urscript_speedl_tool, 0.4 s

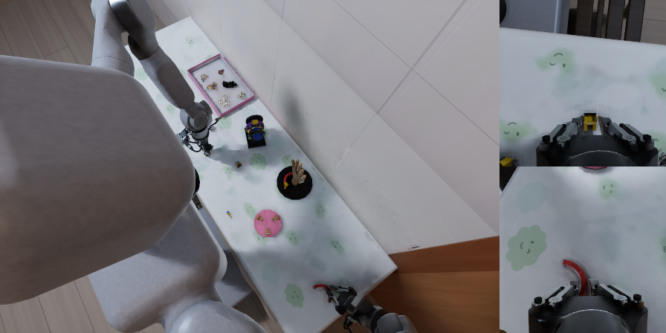R 280 1091 -35, -37 86 35, 67 -1 74, 13. L -190 1090 506, -1 100 -1, -65 0 76, 25. Camera 1105, 0 93 38, 100 0 0

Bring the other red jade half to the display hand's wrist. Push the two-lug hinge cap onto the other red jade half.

speedl(in_tool([0.019, -0.002, -0.031, 0.00, 0.00, 0.00]), a=5) # right
rq_move(255) # right
speedl(in_tool([0.000, 0.000, -0.019, 0.00, 0.00, 0.00]), a=5) # left
rq_move(255) # left
